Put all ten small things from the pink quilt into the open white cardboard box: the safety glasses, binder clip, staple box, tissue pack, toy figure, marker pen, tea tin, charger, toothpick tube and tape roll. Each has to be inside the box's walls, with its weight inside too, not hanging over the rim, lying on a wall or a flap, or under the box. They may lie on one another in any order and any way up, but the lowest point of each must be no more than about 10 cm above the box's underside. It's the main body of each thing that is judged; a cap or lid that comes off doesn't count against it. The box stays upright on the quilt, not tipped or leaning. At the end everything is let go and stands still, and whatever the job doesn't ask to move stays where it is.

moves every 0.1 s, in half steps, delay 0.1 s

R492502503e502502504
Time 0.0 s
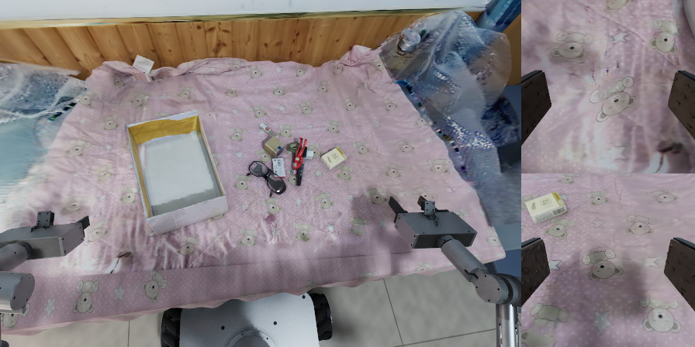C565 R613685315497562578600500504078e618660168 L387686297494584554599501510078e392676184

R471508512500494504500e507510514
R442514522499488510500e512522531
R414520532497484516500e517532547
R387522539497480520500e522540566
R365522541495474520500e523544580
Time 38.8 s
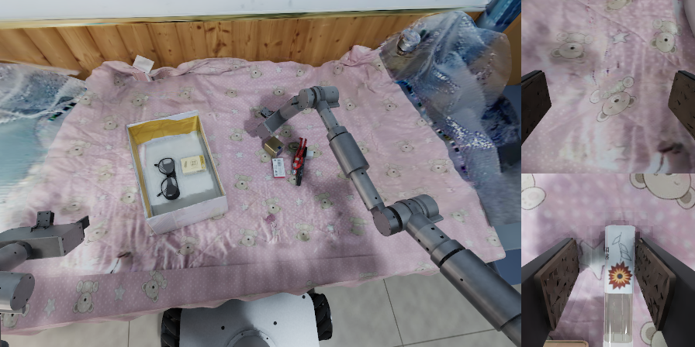C565 R515716392471591528569500572036e578645290 L387686297494584554599501510078e392676184

R500500500500500500492
R500500500500500500492
R500500500500500500492
R500500500500500500492
R500500500500498500492
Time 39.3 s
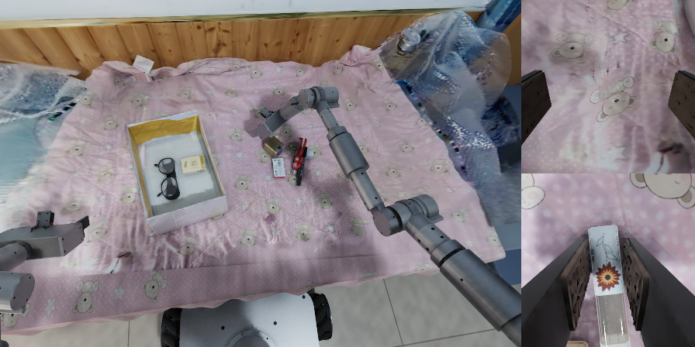C565 R515717392471591528569500572020e578645290 L387686297494584554599501510078e392676184

R500502500500498500492
R502500500500500500495
R500500500500500500495
R500454500500500500506
R500404500
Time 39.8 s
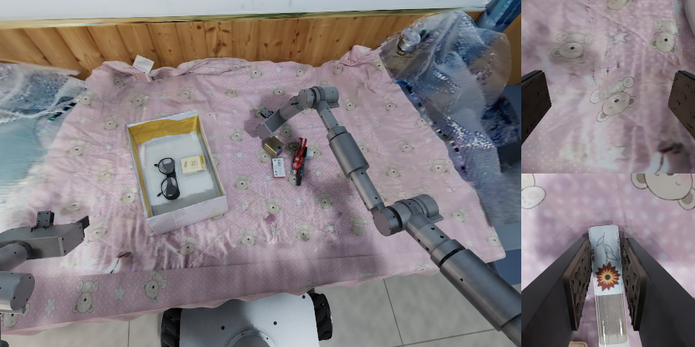C565 R515716392471592527569500573019e578645290 L387686297494584554599501510078e392676184

R483388491506486500500
R466394476512470499500
R450404465514466499500
R439412458514466499500
R435416454514466499500
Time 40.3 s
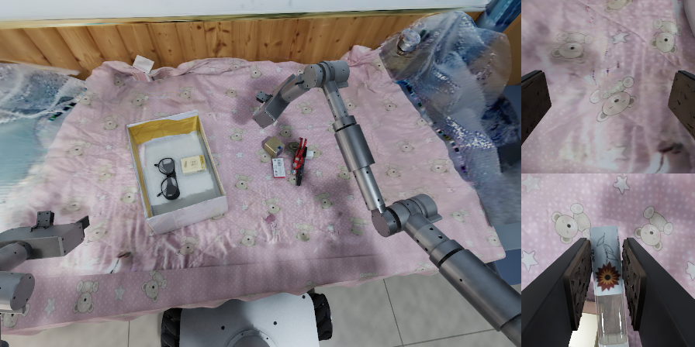C565 R508688388466589529553493584019e577645289 L387686297494584554599501510078e392676184

R435416456514466499500
R464452476508480499500
R490486493
hold
hold
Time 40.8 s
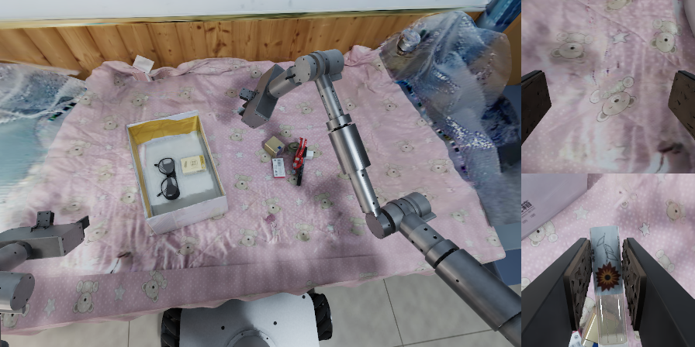C565 R497675380460587529536486592019e573644288 L387686297494584554599501510078e392676184

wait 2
R438500460506482498500e481504489
R305494359522440495500e443512458
R219492259534410496500e416518434
R326492334520444499500e449512455
R405496392512466499500e470506472
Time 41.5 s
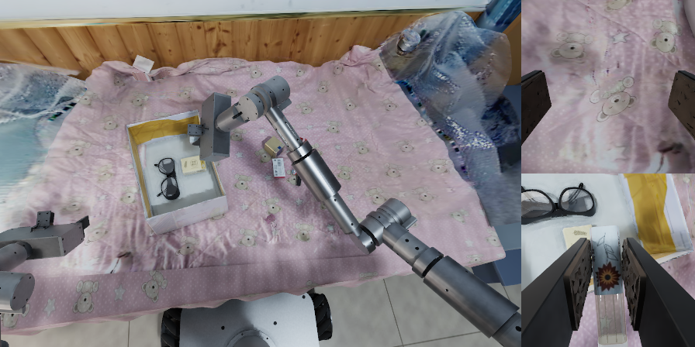C565 R460674349452584524496470595019e564647281 L387686297494584554599501510078e392676184

R453498447508482499500e485502487
R478502472502494500500
hold
hold
hold
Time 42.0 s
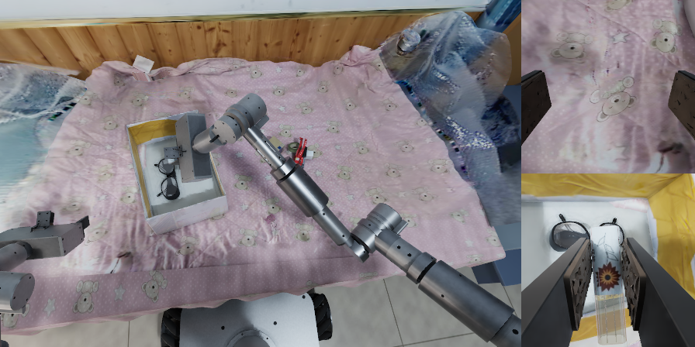C565 R451674339449583522485467593019e560648277 L387686297494584554599501510078e392676184

hold
R493532508500498500500e506502504
R488602525e517506509
R499658544e525510512
R511634541e521508511
R511560521e510502507
R502510504
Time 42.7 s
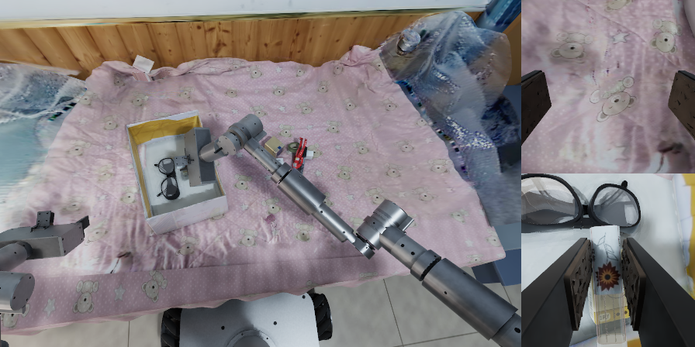C565 R451701346450584522485467593019e564649279 L387686297494584554599501510078e392676184

hold
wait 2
R500508500
R500516500
R500518500
R500518500
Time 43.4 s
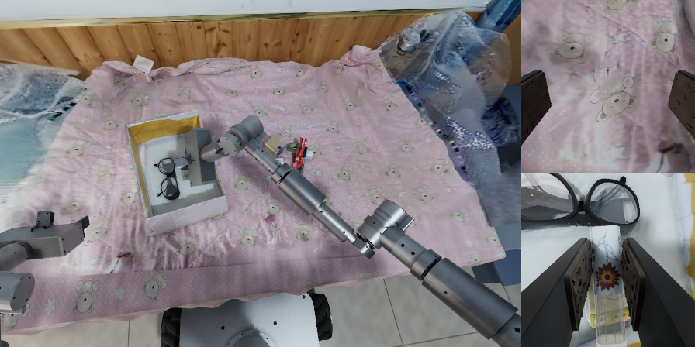C565 R451702347449583523485466593019e564649279 L387686297494584554599501510078e392676184

R500514500
R500512500e489506485
R500510500e487506483
R500510498
R500506500500502500516
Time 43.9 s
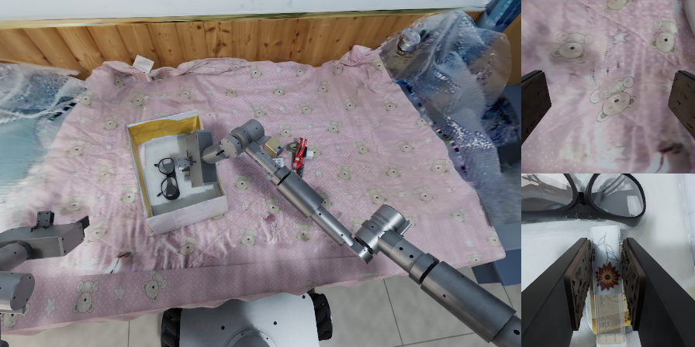C565 R451705348449583522485466593019e563650277 L387686297494584554599501510078e392676184

R500502500500502500516
R500500498500500500505
hold
hold
hold
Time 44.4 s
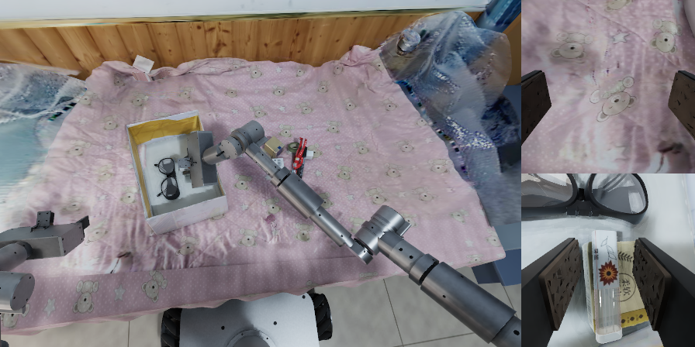C565 R452706348450583523486466593034e563650277 L387686297494584554599501510078e392676184

R500454500
R500408500
R506386494500500502540
R517386487500500500540
R523388485500500500521
R523386485e490486505
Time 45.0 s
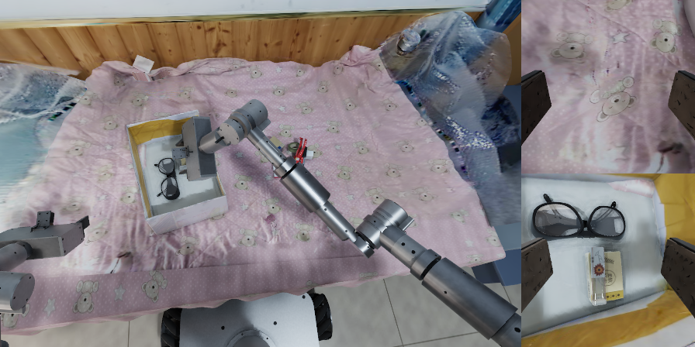C565 R453682344450584521485467593074e563648279 L387686297494584554599501510078e392676184

R512434493e486492497
R502482498
hold
hold
hold
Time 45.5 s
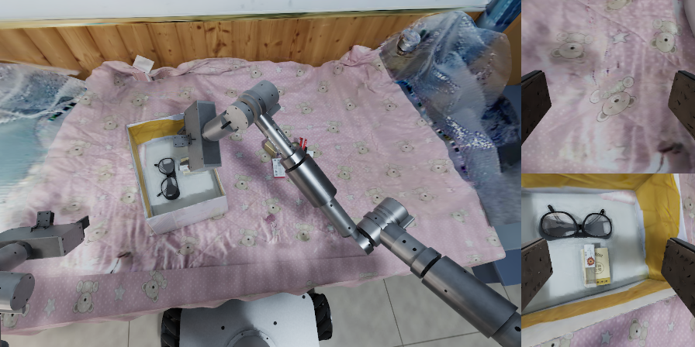C565 R457670344449583523487466593074e564647281 L387686297494584554599501510078e392676184

R519504511498502500500e510502505
R574514537490506499500e539510517
R646526566482510499500e576522527
R721532587476516498500e616530534
R773534580472518498500e649534528
R809528560474518496500e671530515
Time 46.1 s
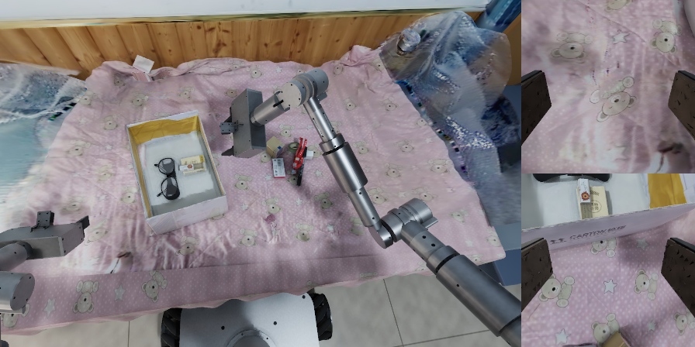C565 R491676356452587513493481598074e582651285 L387686297494584554599501510078e392676184

R825518531478514497500e685524498
R819504499482510495500e684514482
R791490471487508491500e670502469
R741480456491504491500e647492464
R679478456492502493500e610488467
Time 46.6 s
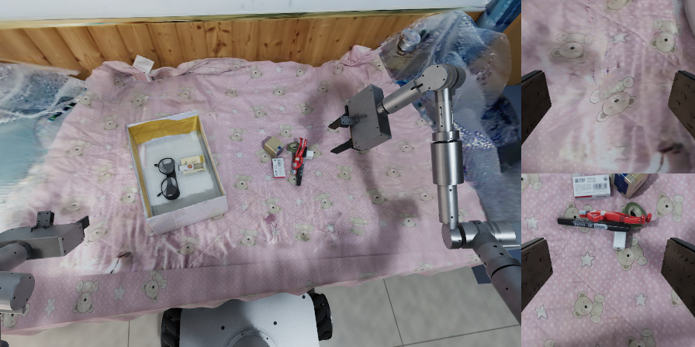C565 R569677358457590502501498600074e624656283 L387686297494584554599501510078e392676184

R606486469496502496500e566490478
R541496487e527496490
R506500496
hold
hold
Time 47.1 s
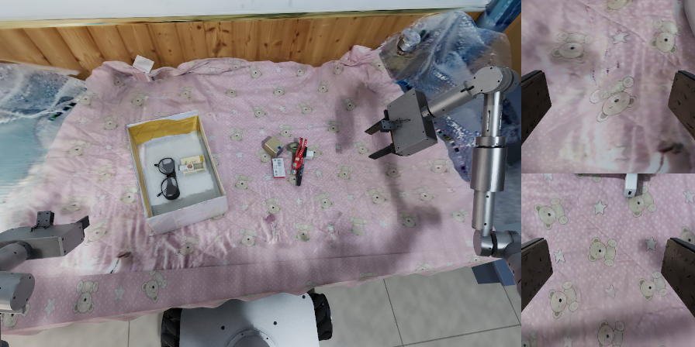C565 R590674353459591501503500600074e639654279 L387686297494584554599501510078e391676185

hold
L509498509500502498500e497502510
L538494529502508494500e492508536
L577484553503514490500e483514569
L609474573503520488500e477516605
L631460585503526488500e477512633
L643448584503528490500e480502655
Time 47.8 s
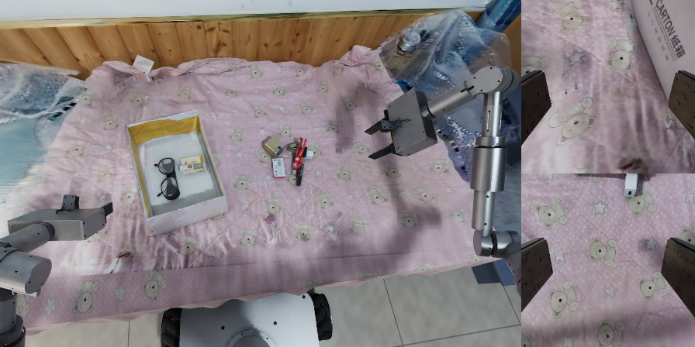C565 R590674353459591501503500600074e639654279 L405683309506584554600493499078e388678201

L647436580502528494500e483486667
L640428571502528498500e488468676
L626422560502526504500e497452674
L609420549501520508500e503436667
L587420542503516512500e508426649
